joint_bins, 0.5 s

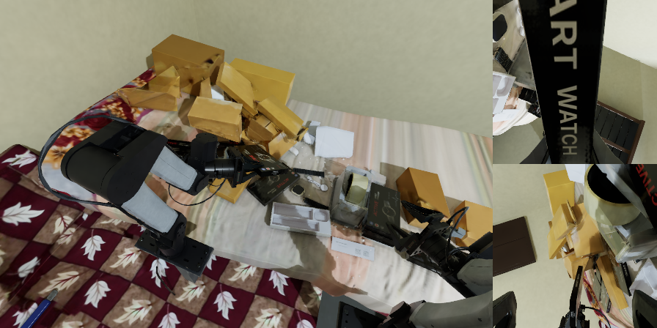R joints -33 89 16 32 -71 65, 289 -276 186, 72 66 -21, -32 4 -95, 80. L joints -4 80 12 46 48 -96, 284 134 208, 57 -78 -25, 45 3 89, 20. Camera -140 9 755, 60 23 -77, 37 -93 1

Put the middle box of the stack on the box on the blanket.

168 145 133 185 118 170 209 115 146 132 166 169 116 0
